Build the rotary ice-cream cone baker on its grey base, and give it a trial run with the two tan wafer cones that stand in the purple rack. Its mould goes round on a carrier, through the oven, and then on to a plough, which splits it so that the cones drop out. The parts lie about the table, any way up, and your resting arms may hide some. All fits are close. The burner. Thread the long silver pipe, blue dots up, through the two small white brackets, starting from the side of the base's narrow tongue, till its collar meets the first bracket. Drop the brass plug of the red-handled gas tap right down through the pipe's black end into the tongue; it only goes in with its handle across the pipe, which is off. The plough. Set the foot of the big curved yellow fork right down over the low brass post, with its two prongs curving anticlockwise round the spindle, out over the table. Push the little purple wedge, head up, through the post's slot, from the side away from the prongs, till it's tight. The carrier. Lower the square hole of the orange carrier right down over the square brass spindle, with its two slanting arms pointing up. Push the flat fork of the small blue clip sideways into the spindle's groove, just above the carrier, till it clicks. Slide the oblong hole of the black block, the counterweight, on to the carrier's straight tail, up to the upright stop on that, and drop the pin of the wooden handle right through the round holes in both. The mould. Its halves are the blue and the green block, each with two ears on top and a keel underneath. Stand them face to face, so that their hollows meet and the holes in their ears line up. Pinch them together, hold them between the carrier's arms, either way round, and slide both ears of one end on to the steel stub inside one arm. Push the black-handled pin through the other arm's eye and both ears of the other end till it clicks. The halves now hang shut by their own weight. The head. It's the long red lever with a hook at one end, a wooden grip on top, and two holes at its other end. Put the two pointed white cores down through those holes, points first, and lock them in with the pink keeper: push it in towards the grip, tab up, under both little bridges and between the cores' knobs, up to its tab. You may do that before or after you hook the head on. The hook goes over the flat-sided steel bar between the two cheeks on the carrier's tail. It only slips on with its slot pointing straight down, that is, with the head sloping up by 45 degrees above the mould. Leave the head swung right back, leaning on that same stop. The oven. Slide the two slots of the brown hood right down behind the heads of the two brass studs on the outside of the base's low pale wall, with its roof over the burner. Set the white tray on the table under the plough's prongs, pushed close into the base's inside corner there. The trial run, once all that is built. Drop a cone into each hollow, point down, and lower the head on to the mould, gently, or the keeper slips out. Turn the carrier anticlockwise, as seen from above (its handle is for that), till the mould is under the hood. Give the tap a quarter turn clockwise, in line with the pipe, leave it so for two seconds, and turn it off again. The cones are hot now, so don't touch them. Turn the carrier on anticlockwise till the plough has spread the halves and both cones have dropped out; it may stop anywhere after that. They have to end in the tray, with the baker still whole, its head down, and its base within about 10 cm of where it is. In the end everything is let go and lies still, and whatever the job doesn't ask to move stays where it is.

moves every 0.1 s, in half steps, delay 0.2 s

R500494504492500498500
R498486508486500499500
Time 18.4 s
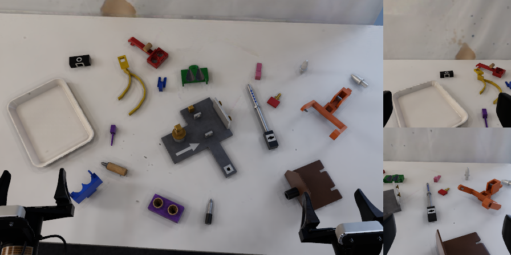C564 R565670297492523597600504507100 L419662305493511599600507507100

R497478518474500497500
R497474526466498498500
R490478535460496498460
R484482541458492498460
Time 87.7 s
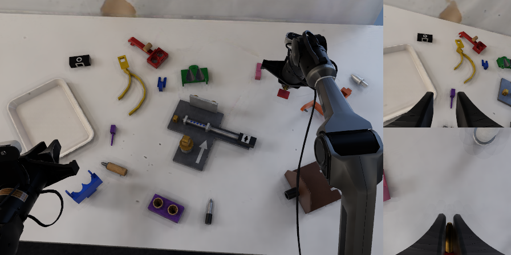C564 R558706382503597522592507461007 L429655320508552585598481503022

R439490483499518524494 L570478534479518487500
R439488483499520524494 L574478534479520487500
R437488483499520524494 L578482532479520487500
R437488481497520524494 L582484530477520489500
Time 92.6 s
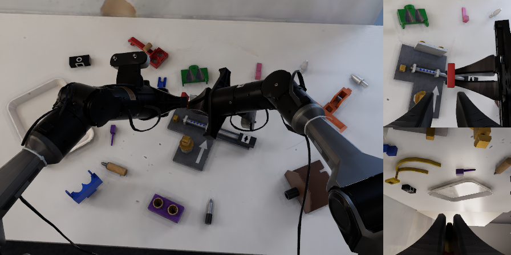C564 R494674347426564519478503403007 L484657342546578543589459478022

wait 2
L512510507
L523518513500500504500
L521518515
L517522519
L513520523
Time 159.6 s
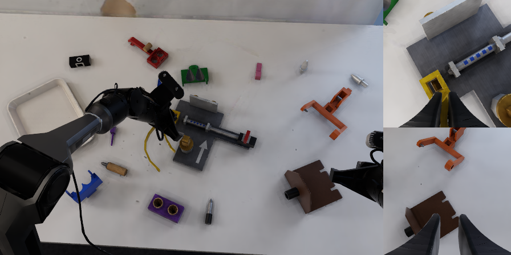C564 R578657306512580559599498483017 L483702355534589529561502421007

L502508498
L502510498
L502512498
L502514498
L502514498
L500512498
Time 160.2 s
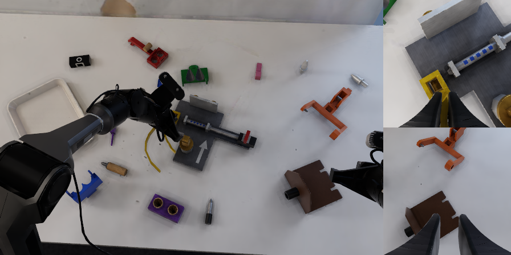C564 R578657306512580559599498483017 L483703355534589530561503421007

L498508498
L498506500
L498504500
L498504500
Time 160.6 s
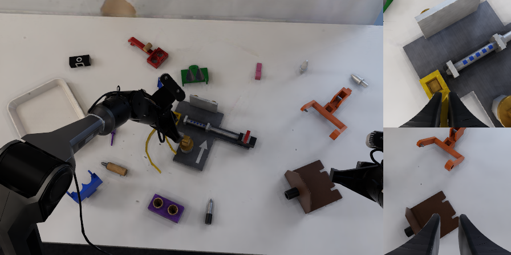C564 R578657306512580559599498483017 L483705355534589529561503421007

L498504500
L498504500
hold
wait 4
L500506500
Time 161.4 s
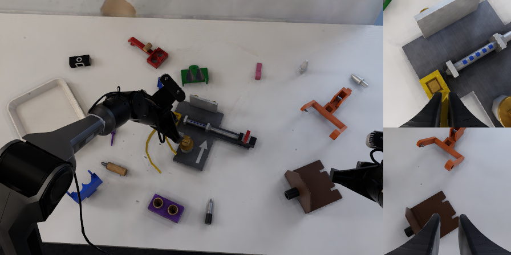C564 R578657306512580559599498483017 L483705355534589529561503421007

L500512500498498502494
L498516500
L498512500
L498514500
L498516500
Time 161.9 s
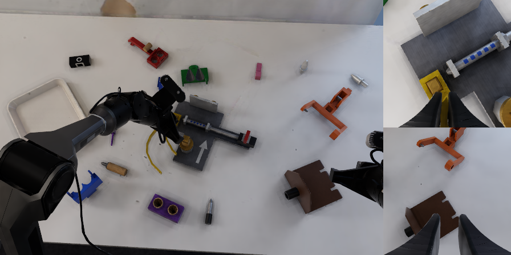C564 R578657306512580559599498483017 L483707355534590529561502421007

L496512500
L496508500
L498506500
L498506498
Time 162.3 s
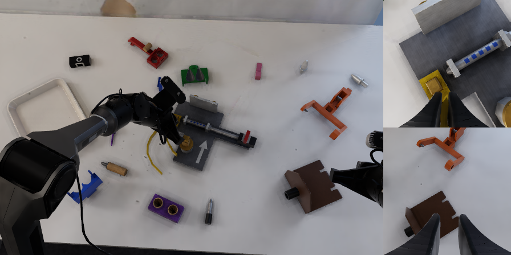C564 R578657306512580559599498483017 L483708355534590529562502421007

L498504498
L498504498
L498506498
L498504500
L498504500
L498504500
L498506498
L498506498
L498504500
L498504500500500500514
L498504500500500500509
L498504498500500500505
hold
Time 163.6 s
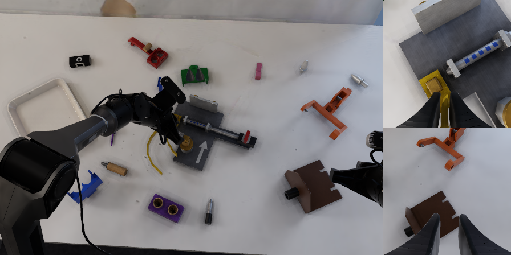C564 R578657306512580559599498483017 L483708355534590529562502421016

hold
hold
L492478494
L483458487
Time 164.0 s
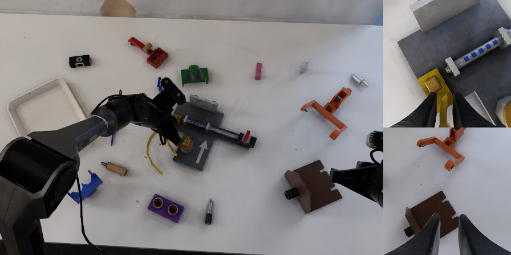C564 R578657306512580559599498483017 L483709354534590529562502421015

L461446482496490500500
L445444481490480503500
L431462484486468503500
L425478486484460505500
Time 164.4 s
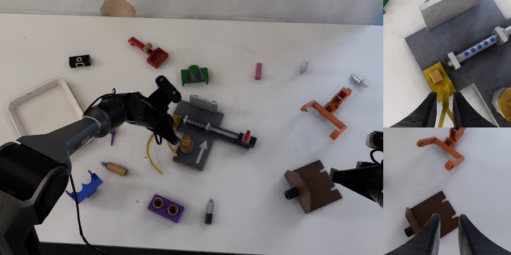C564 R578657306512580559599498483017 L479702353533590529566501424015

L423488488484456505514
L423490490484456505514
L423488490484454505508
L423488488486454507500
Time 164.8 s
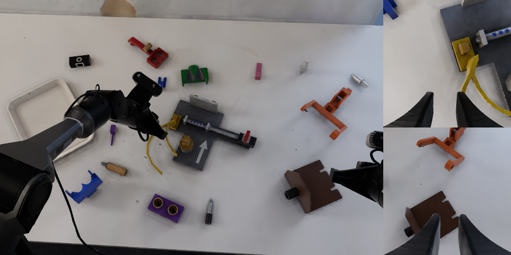C564 R578657306512580559599498483017 L467700352524593528581497442028

L425488486488454507500
L423488486490454509500
L423488486490452509500
L425486486492454508500
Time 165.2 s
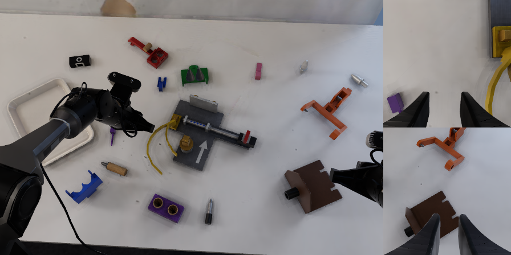C564 R578657306512580559599498483017 L455699350514595527594496466030

L445488487494468506500
L453494488496472506500
L455498490498474506500
L462496492498478504500
